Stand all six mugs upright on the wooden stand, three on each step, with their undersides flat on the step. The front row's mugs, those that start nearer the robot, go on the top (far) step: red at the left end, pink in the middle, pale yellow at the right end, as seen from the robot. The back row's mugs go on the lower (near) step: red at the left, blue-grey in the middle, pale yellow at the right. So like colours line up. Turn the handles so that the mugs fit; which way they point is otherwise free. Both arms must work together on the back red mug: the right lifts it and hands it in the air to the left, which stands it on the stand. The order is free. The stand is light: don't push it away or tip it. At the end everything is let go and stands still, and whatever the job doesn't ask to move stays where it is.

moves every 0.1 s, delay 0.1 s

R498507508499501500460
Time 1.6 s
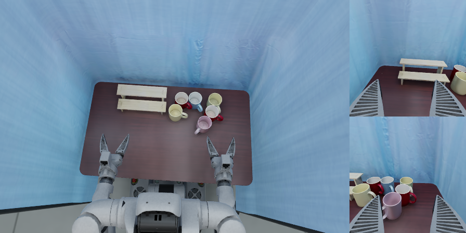C572 R562799318507540591600496494119e533746160 L427798321501538593600497500118e441743160

R495514515498502500460
R493520523497503501460
R493523527496504501460
R495518525496503501469
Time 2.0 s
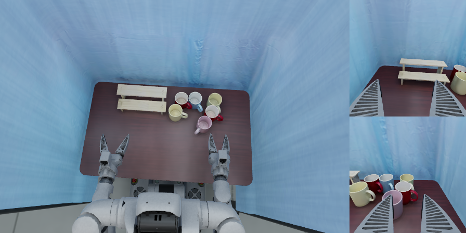C572 R560805323509543590600497491067e533752164 L427798321501538593600497500118e441743160

R494517525495503501492
R493520527494505501500
R494518527495505501500
R497509519498503501500
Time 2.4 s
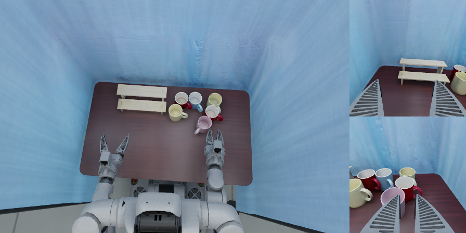C572 R557815333514551585599498485034e530768177 L427798321501538593600497500118e441743160

R498508515498502501500
R498511513497503501500
R497510514497503500500
R498507512e502512517
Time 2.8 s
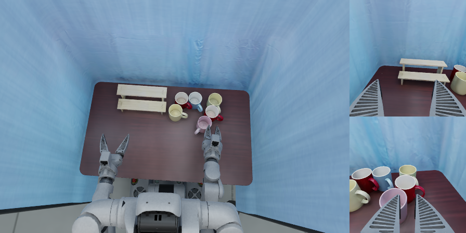C572 R556819339516555582598498482034e528775186 L427798321501538593600497500118e441743160

R498506509499501501500e504510513
R498505507
R500505506499501500500
R500504505
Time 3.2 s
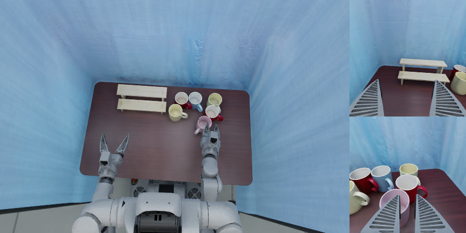C572 R555821342517556581598499480034e528778191 L427798321501538593600497500118e441743160

R499504505498501500500
R499504504
R499503505
R500502503
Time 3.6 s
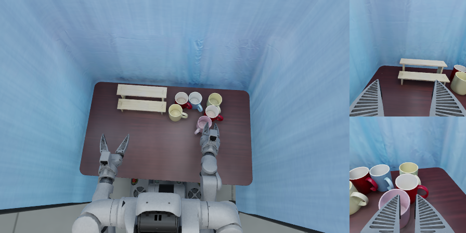C572 R554823343517558580598499480034e527780194 L427798321501538593600497500118e441743160

R500501502
hold
Re504502502
Re504502502
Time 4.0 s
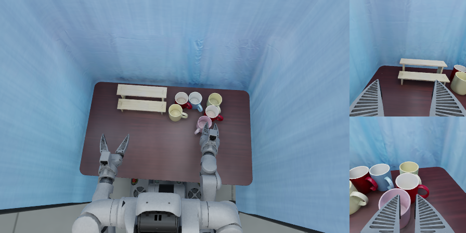C572 R554824344517558580598499480034e527780194 L427798321501538593600497500118e441743160

hold
hold
hold
R501507504500503500500
R502514507500506500500
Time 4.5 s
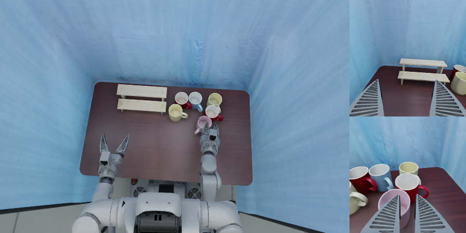C572 R554824344518558579598498479034e527780195 L427798321501538593600497500118e441743160

R503516509500507501500
R504516509500507501500
R503513508500506500500
R502511506500505500500e502504506
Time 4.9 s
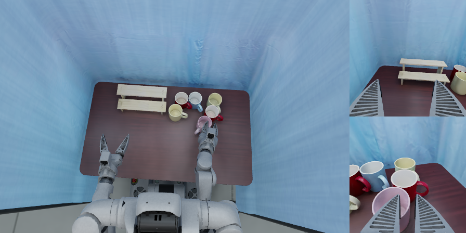C572 R555831347525558577596499470034e523780198 L427798321501538593600497500118e441743160

R502506504501504500500e508505503
R501503503
R500501502500500500475
R500500501500500500475
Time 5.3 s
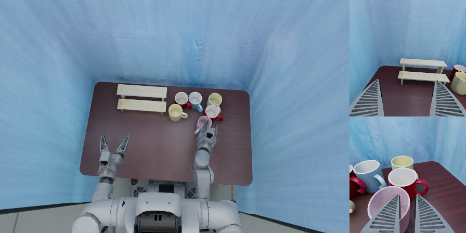C572 R556833348528558576594499466028e524781199 L427798321501538593600497500118e441743160

R500500500500500500489
hold
hold
hold
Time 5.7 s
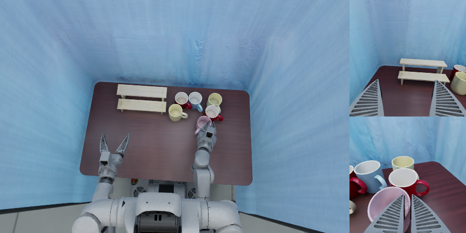C572 R556833349528558577594499466014e524781200 L427798321501538593600497500118e441743160

R497488497500499500487
R492476495
R483465496501493499488
R478460497502488499488e521504495
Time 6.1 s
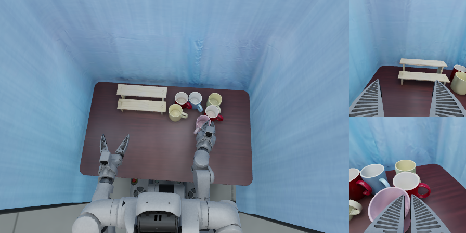C572 R553827348526558577595499469013e525782199 L427798321501538593600497500118e441743160

R473463502503484499488
R469467506503482500490
R471471510503481500490
R472473513503481500490
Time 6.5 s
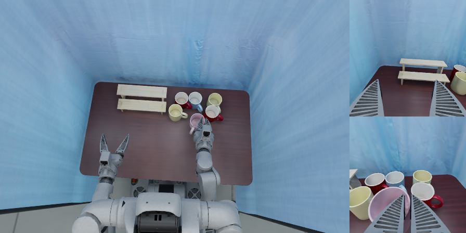C572 R542814349508555583600500490013e534784200 L427798321501538593600497500118e441743160

R470476515503481500490
R470478516503482500490
R482485511502489499490
R482488512502489499490
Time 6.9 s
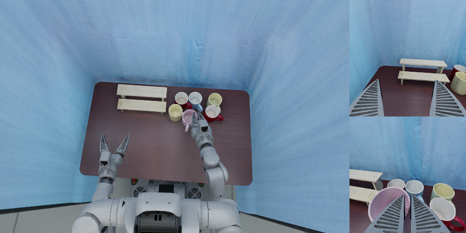C572 R531807354488553584599500513013e545789208 L427798321501538593600497500118e441743160

R474488515501485500490
R482489513501489500490
R482489514501489500490e524502531
R473490516501486501490e529501538
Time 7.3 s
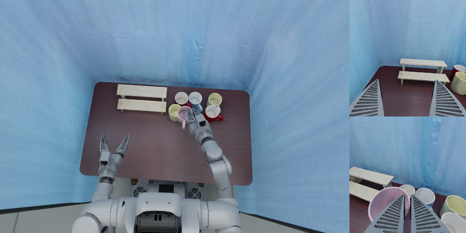C572 R522803359473552581595500531013e553791220 L427798321501538593600497500118e441743160

R482491515501489499490
R481489517502489499490
R472490518501486500490
R475491517501488500490
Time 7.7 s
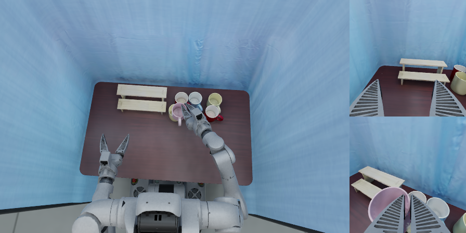C572 R514801363462552576590500544013e562791231 L427798321501538593600497500118e441743160

R477490519501489500490
R471491520500487500490
R472490521501488500490e519486542
R474490522501489500490e518484542
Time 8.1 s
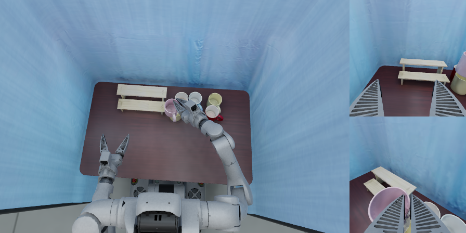C572 R501800370447553566579501562013e568788247 L427798321501538593600497500118e441743160

R475492524501489499490
R472490525501488499490
R483490518501493499490
R485490519501494499490
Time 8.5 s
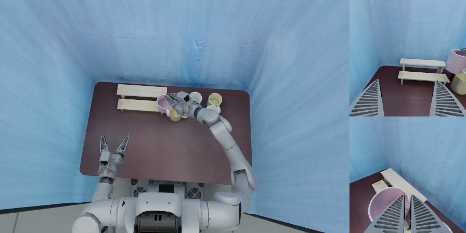C572 R490799378438554557568501573013e573782262 L427798321501538593600497500118e441743160

R475495519500491499490
R470493524501489499490
R483490520502494500490
R482490519501494500490
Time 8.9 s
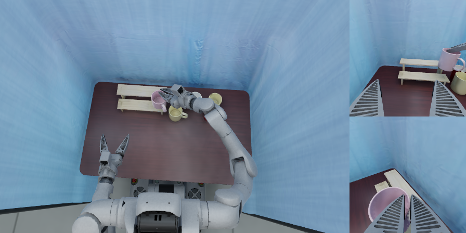C572 R481800384433556549559501581012e571776274 L427798321501538593600497500118e441743160

R473496519500492499490
R468493524500490499490
R479489518501494500490
R480489519501495500490
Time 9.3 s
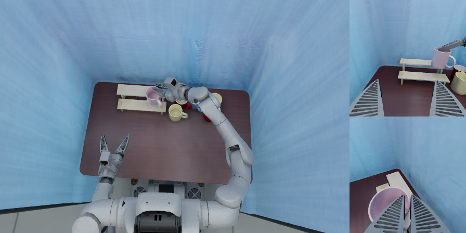C572 R472801391429558540550501586012e566769285 L427798321501538593600497500118e441743160

R472496519500493499490
R469495521500492499490
R477491516501494500490
R481492513501496500490
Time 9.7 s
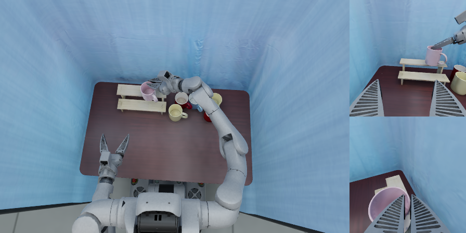C572 R463802397427560534543501590012e558762294 L427798321501538593600497500118e441743160

R482496511501496499490
R482496510501496499490
R484495509500496500490
R487495506500497500490
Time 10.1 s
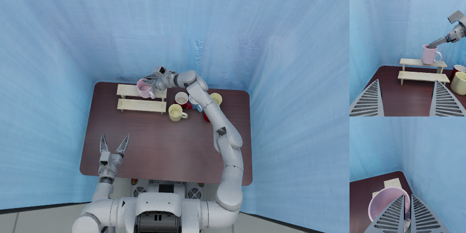C572 R458802401427561531539501592012e552758299 L427798321501538593600497500118e441743160

R489495505
R490496503501498500490
R491497502
R492497503500498500490
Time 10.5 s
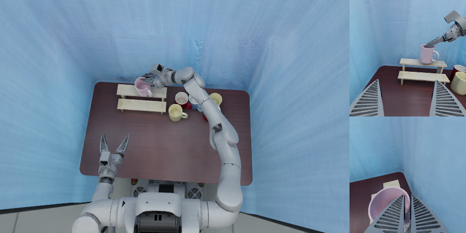C572 R455802404427562529537501593012e547754302 L427798321501538593600497500118e441743160

R493497502
R492496502501498500490
R493497501
R495497501
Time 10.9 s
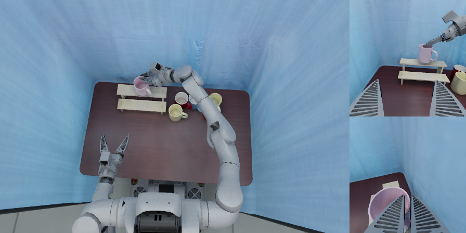C572 R453802405427562528536501593012e544752303 L427798321501538593600497500118e441743160

R496497500
R497497499
R497497499
R498497499
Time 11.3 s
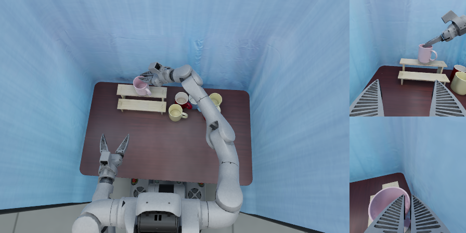C572 R453802405426562528535500593012e543751303 L427798321501538593600497500118e441743160

R498497499
R499498499
hold
hold
